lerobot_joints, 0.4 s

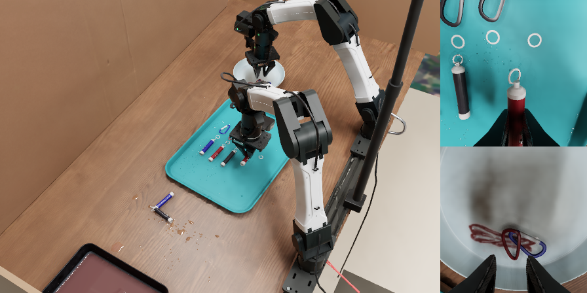R joints -9 127 99 -63 0 33, 417 -320 49, -1 -1 -100, -68 -74 1, 27. L joints -37 111 79 -56 -1 55, 286 32 62, 3 -2 -100, -100 4 -3, 12. Camera -74 849 1120, 32 -57 -76, -87 -49 0
{"right_j1.pos": -9.2, "right_j2.pos": 126.6, "right_j3.pos": 99.0, "right_j4.pos": -63.0, "right_j5.pos": -0.2, "right_j6.pos": 33.4, "right_grip.pos": 28, "left_j1.pos": -37.3, "left_j2.pos": 110.7, "left_j3.pos": 78.5, "left_j4.pos": -56.0, "left_j5.pos": -0.8, "left_j6.pos": 54.8, "left_grip.pos": 12}

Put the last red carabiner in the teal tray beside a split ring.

{"right_j1.pos": -10.1, "right_j2.pos": 126.9, "right_j3.pos": 98.8, "right_j4.pos": -63.2, "right_j5.pos": -0.6, "right_j6.pos": 34.5, "right_grip.pos": 29, "left_j1.pos": -37.4, "left_j2.pos": 112.1, "left_j3.pos": 76.2, "left_j4.pos": -54.9, "left_j5.pos": -0.7, "left_j6.pos": 56.9, "left_grip.pos": 5}
